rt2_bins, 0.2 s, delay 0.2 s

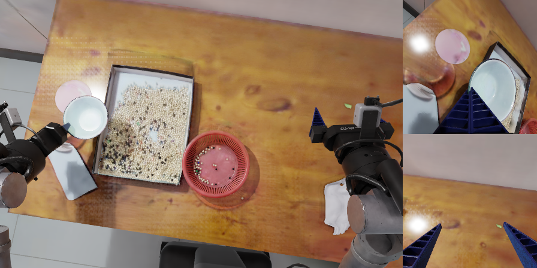R 443 -227 226, 82 11 -56, 14 -99 2, 103. L 363 431 126, 64 -11 -76, 45 -75 49, 2. Camera 221 70 1002, 17 2 -98, 10 -100 0

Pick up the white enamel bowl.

0 128 128 128 128 128 128 0 132 97 147 128 129 111 255
